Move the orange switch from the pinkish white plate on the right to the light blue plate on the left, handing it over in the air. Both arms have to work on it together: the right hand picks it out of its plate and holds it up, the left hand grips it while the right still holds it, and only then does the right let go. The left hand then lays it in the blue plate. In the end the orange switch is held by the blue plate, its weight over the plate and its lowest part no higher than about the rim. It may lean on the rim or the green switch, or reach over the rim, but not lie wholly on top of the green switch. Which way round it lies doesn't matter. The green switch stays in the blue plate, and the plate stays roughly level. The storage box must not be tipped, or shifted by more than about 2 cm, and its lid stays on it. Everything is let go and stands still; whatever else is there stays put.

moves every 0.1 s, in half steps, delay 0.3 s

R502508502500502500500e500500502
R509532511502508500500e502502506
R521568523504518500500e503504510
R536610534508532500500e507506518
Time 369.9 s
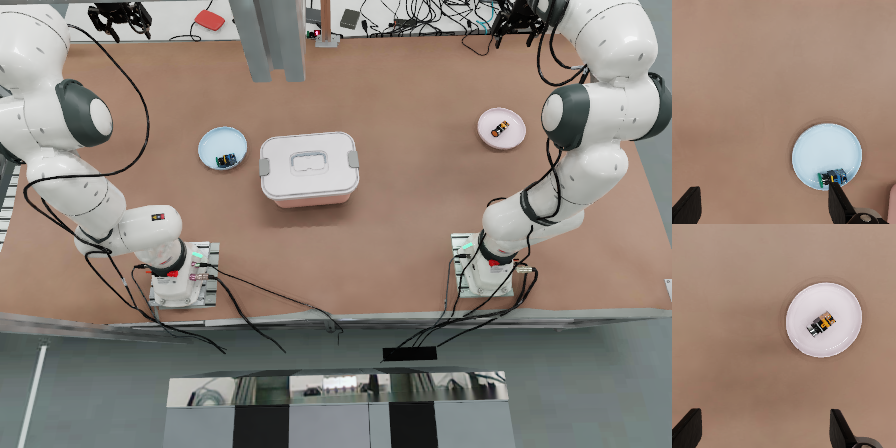C571 R630716465506598483600494501089e627647358 L349712467503600495599498511089e361648353

R550650537510544501500e509508525
R560678529512552503500e512510529
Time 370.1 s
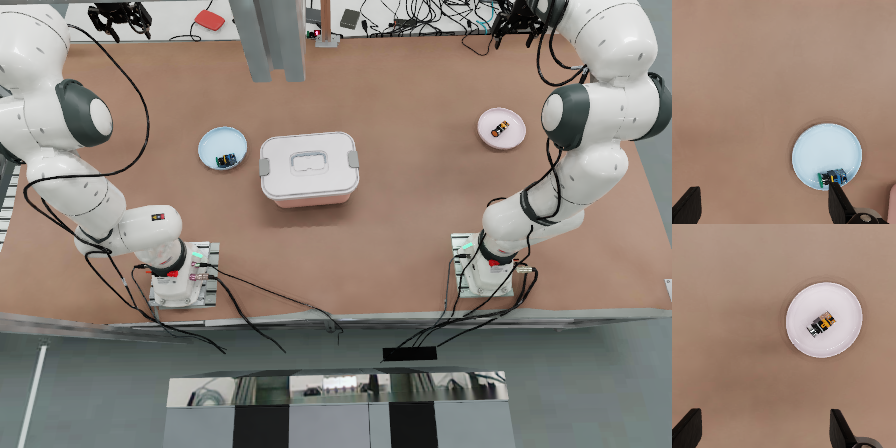C571 R630719466506598484600494500089e627648359 L349712467503600495599498511089e361648353

R565696516512560505500e514510529
R570700500514566505500e516512529
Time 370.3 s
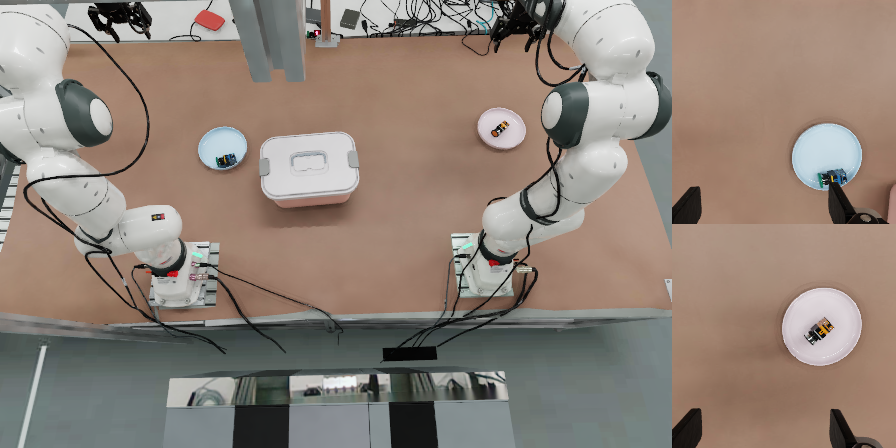C571 R633726469506599485600493493089e627648360 L349712467503600495599498511089e361648353

R573696482514570505500e519512525
R574684466514570503500e519510523
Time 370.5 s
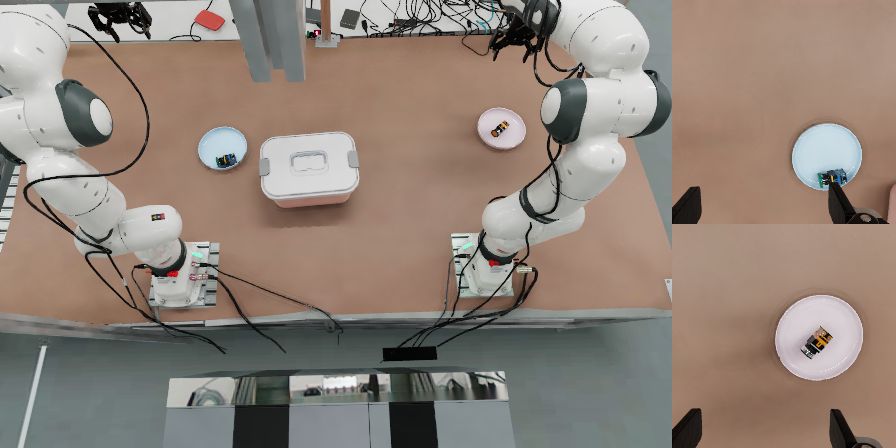C571 R638740472505599488598493481089e628649362 L349712467503600495599498511089e361648353

R571668452514568503500e519510519
R563644445514564501500e519508515
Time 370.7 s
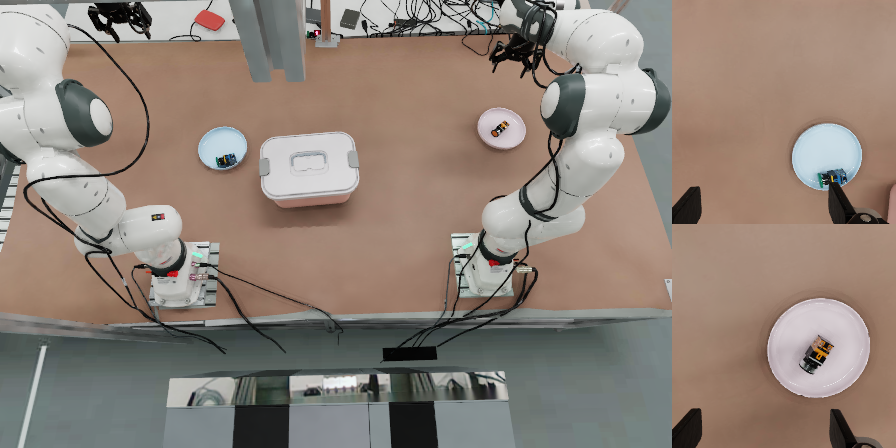C571 R646760472502600491592495461089e630650366 L349712467503600495599498511089e361648353

R553618445512556501500e515506511
R539586452510546501500e514504507
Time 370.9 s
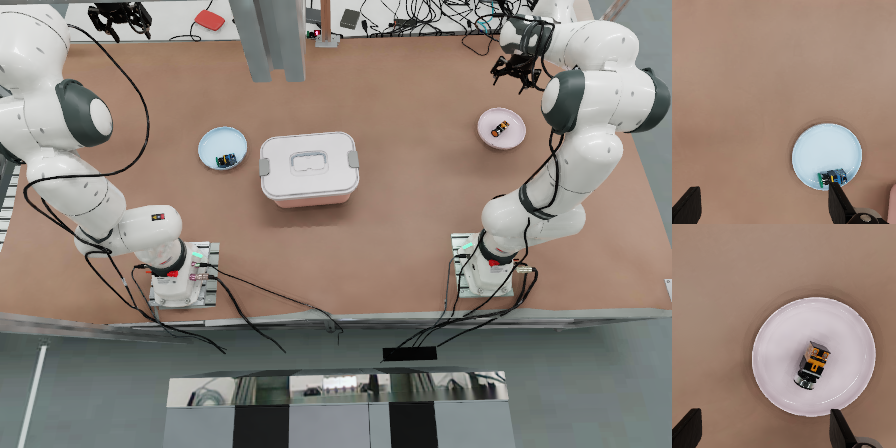C571 R651771469501600493586496449089e631651368 L349712467503600495599498511089e361648353

R524554465508534500500e508502502
R511524485506522502500e504500498
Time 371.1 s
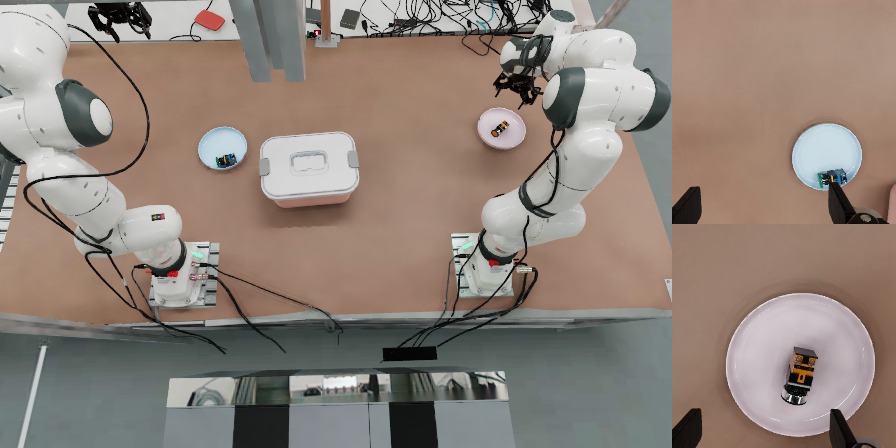C571 R656783465501600496577497437089e632652370 L349712467503600495599498511089e361648353

R502504496506512502500
R498496504504508502500
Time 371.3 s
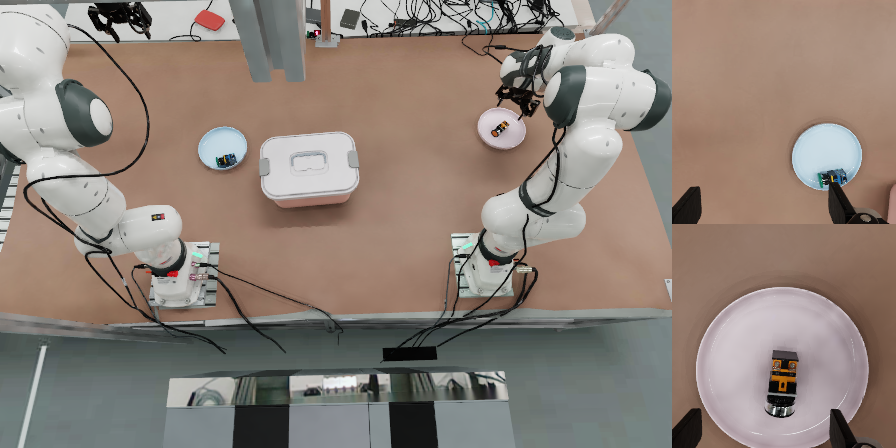C571 R660790461501600497570497429089e634653371 L349712467503600495599498511089e361648353

R498496504504508502500
R498496502504508502500
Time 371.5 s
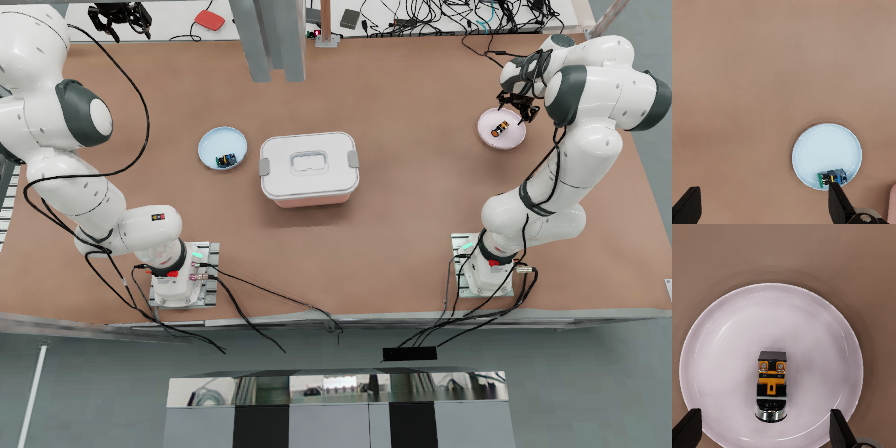C571 R661793459501600498567498426089e634653371 L349712467503600495599498511089e361648353

R498496502504506502500
R500496502
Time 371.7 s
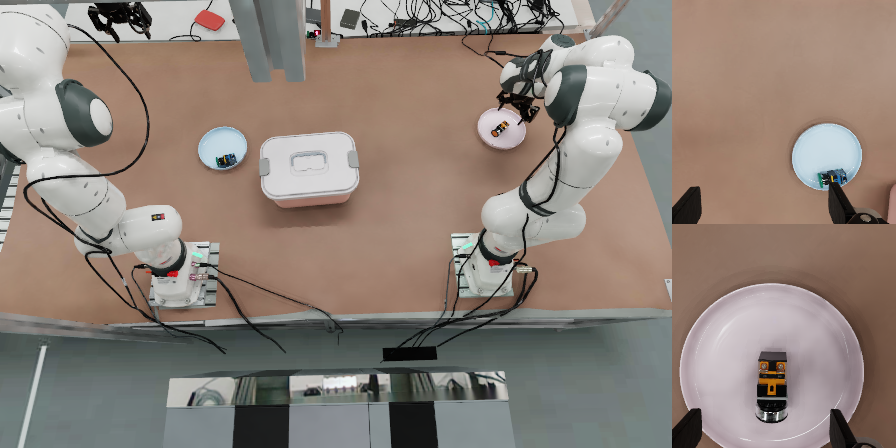C571 R661793459501600498567498426089e634653371 L349712467503600495599498511089e361648353

hold
R500496498
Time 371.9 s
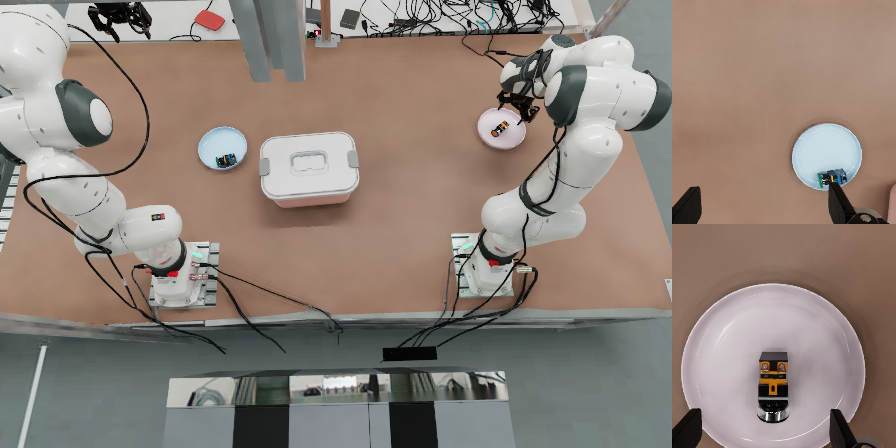C571 R661793460500600499566499425089e634653371 L349712467503600495599498511089e361648353

R500496496
R498496496
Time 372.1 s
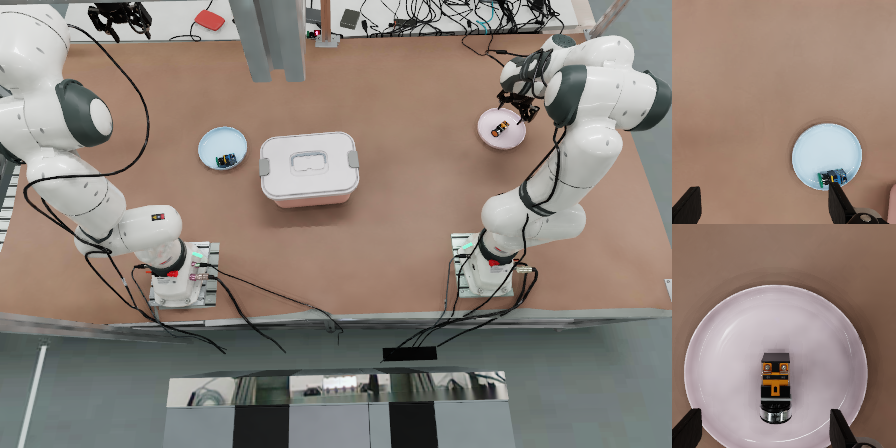C571 R660793460500600499565500424089e634653371 L349712467503600495599498511089e361648353

R498496498
R498496498
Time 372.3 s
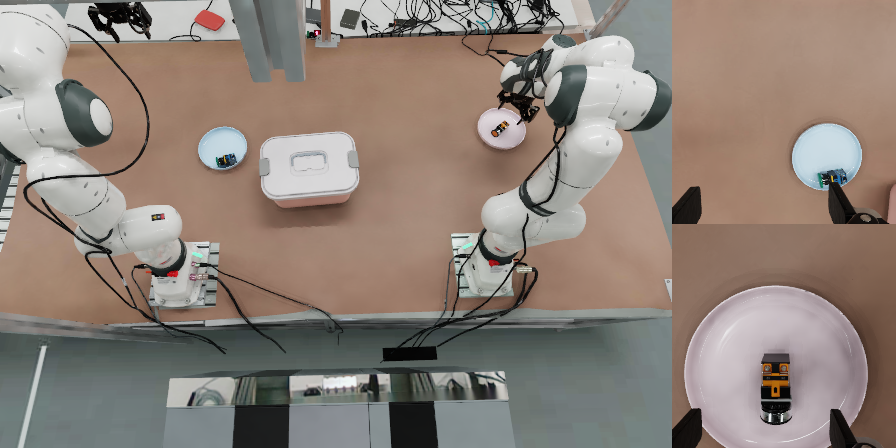C571 R661793460500600500565500424089e634653371 L349712467503600495599498511089e361648353

R498494498
R500516496
R502538496
R502564496
R504582498
R506590504
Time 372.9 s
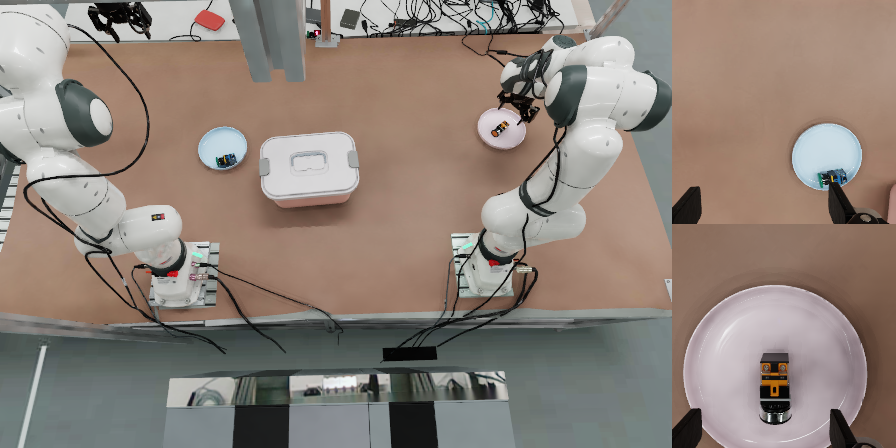C571 R661793460500600500565500424089e634653371 L349712467503600495599498511089e361648353

R506590508498494500500
R503576512498494500500
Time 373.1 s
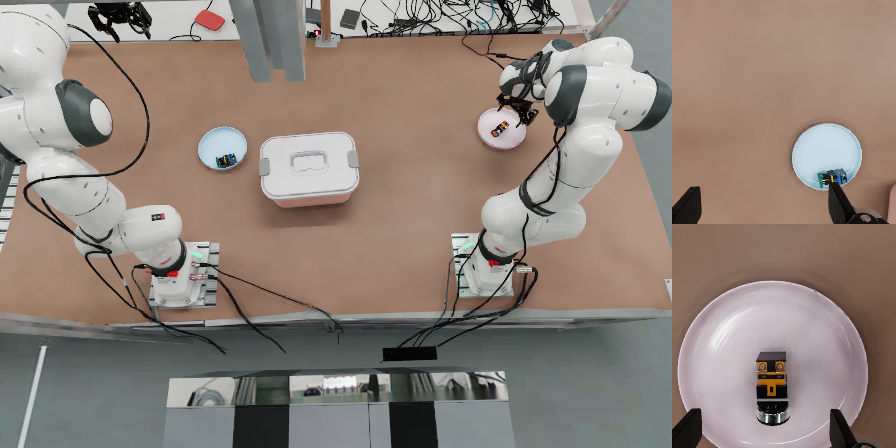C571 R660796458500600501564501423089e634653372 L349712467503600495599498511089e361648353

R501560514498494500500
R501544516498494500500
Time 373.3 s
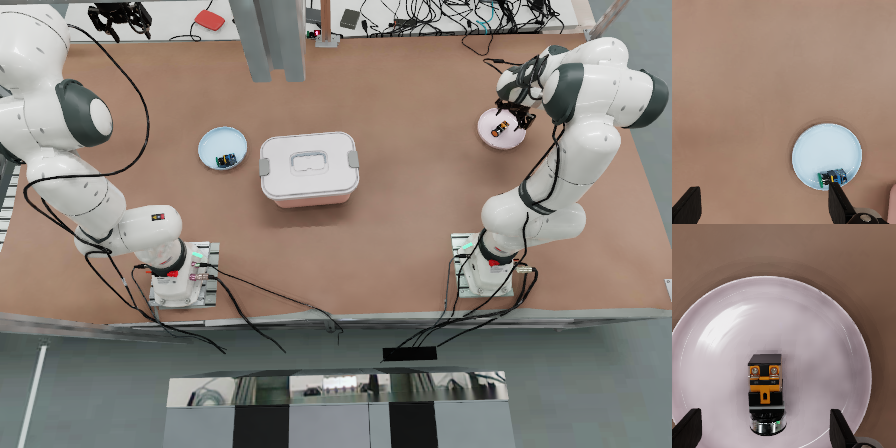C571 R661802457500600501563501422089e634655375 L349712467503600495599498511089e361648353

R501532518498494502500
R501524518498494502500
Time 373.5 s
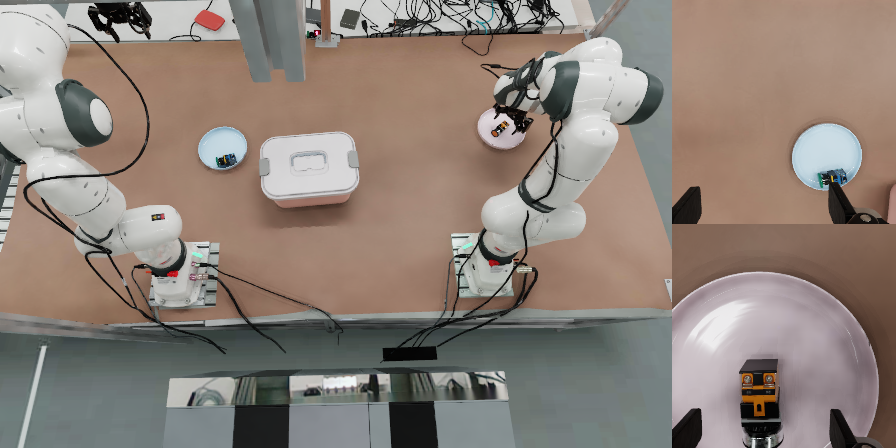C571 R661805457500600500563500422089e634657378 L349712467503600495599498511089e361648353

R501522520500494502500
R501522518500494502500
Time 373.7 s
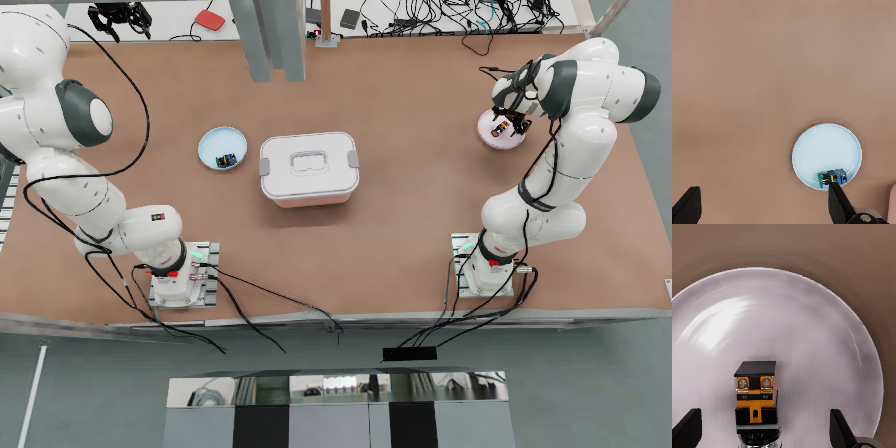C571 R661807457501600500563500422089e634658379 L349712467503600495599498511089e361648353

R501522518498494502500
R501522516498494502460
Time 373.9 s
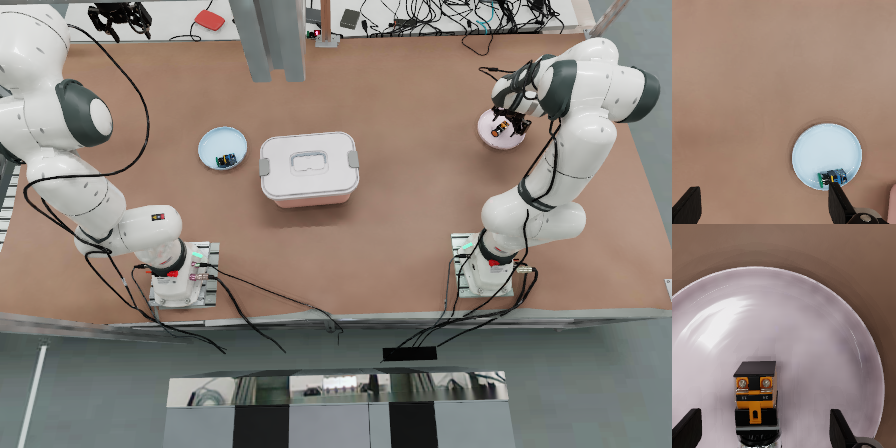C571 R661808457501600500563500422089e634658379 L349712467503600495599498511089e361648353

R503520516498494500460
R503516512498496500460
